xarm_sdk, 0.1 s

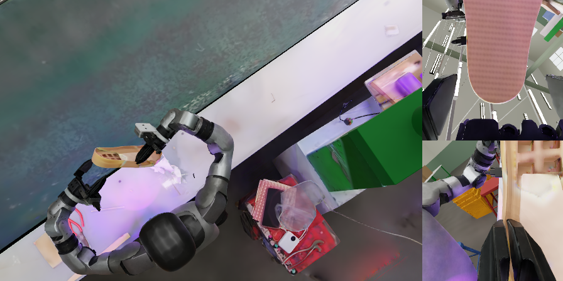R 245 -31 246, -20 96 -19, 82 5 -57, 3. L 290 82 268, 21 -97 9, 86 14 -50, 81. Camera 9 -138 1468, 13 -9 -99, -59 -81 0
right.set_servo_cartesian([244.8, -31.1, 245.7, -108.5, -52.8, 26.4])
right.set_gripper_position(35)
left.set_servo_cartesian([290.0, 82.2, 268.1, -79.9, 59.7, -158.9])
left.set_gripper_position(850)

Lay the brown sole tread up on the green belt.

right.set_servo_cartesian([244.8, -31.3, 245.9, -108.6, -52.8, 26.5])
right.set_gripper_position(0)
left.set_servo_cartesian([290.2, 62.9, 268.9, -79.0, 59.9, -158.3])
